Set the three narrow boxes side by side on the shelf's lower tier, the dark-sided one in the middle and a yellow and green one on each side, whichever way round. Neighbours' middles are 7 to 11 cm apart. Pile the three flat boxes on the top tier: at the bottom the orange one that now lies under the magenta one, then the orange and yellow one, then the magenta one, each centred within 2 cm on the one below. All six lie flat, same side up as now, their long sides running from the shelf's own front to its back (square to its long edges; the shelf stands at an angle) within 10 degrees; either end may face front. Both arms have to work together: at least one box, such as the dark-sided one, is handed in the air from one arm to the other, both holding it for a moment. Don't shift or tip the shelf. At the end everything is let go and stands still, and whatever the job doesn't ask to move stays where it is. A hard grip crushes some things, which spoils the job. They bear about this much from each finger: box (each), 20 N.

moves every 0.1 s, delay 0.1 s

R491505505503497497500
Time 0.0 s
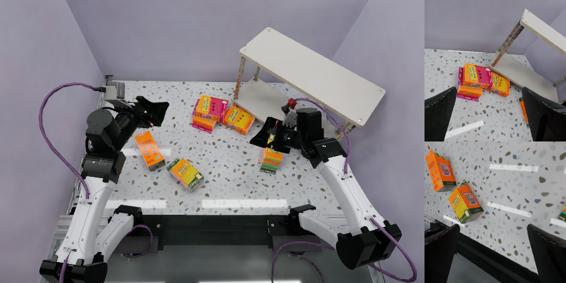C562 R547686346441561553578561517087 L457645360540502592581453465087

R483511509506494494500
R471517514510491491500
R463519518514489489500
R469512519515491491500
R468508520518492492500
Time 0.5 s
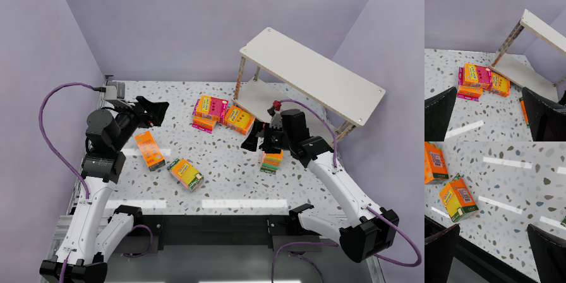C562 R538694346441565548580552529087 L457645360540502592581453465087

R466506520520493492500
R466506517519493493500
R462507513519492493500
R461506512520493494500
R461504510520493495500
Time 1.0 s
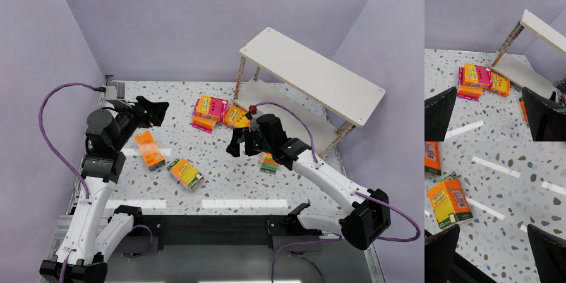C562 R526700348441564550580538545087 L457645360540502592581453465087

R458504505521493496500
R459503503521494497500
R458502500521494498500
R457500496521494499500
R458500494521494500500
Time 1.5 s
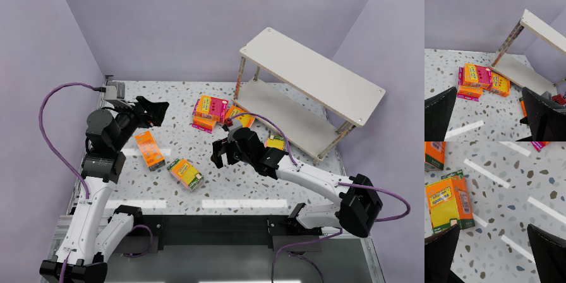C562 R511706344439559552575523561087 L457645360540502592581453465087

R460499491520495501500
R461498487519495502500
R463496486519496503500
R466495485518497504500
R474492491515499504500
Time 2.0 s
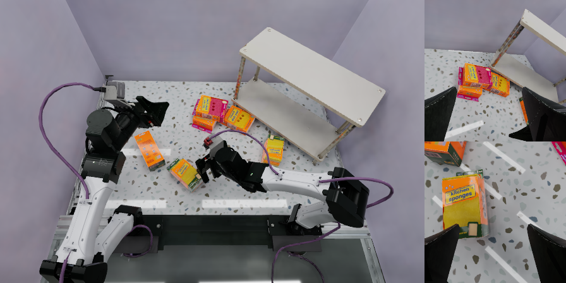C562 R497711335434552554568510573087 L457645360540502592581453465087

R480494494513500504500
R485495497511501505500
R487498495509501505500
R488499494508500504500
R488497496507500504500
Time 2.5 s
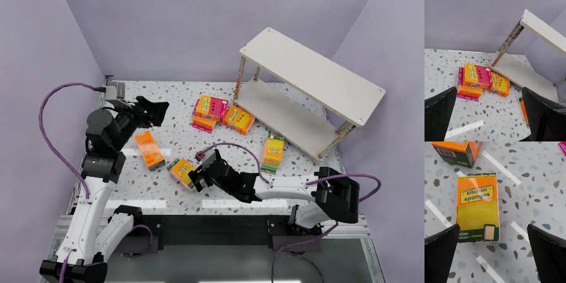C562 R492714331432547557566503575087 L457645360540502592581453465087

R489495497507500504500
R490495497506500504500
R491497496506500504500
R491497496506500504500
R492496497505501503500
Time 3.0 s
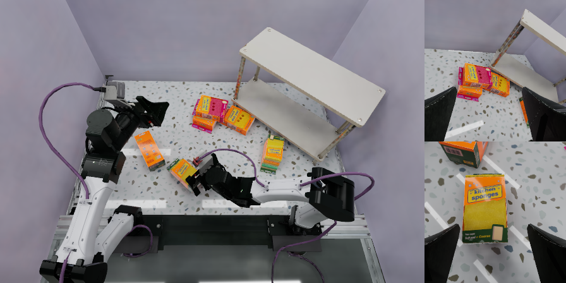C562 R490715329431544557564501577087 L457645360540502592581453465087

R494494499504501503500
R495492501504501503500
R495491502504501504500
R495492502503501504500
R496492502503501503500
